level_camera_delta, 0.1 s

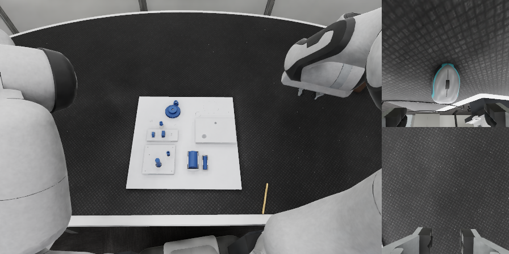R 388 634 506, 1 100 3, 96 0 -28, 28. L -560 736 240, 26 68 -69, 94 -1 34, 76. Camera 809, 0 86 51, 100 0 0

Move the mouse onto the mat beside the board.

R539484489497499500501 L498499501500501501502
